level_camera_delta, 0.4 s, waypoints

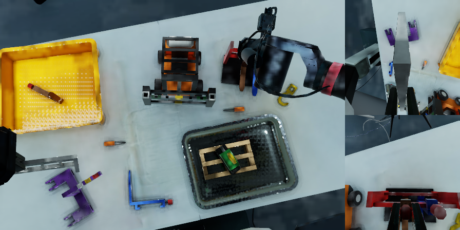R 252 828 385, 7 84 54, 99 0 -14, 16. L -352 667 28, 23 94 -24, -22 29 93, 10. Camera 992, 0 98 21, 100 0 0

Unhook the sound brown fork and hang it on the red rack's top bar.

R501501499500501499512 L500500500500500500490
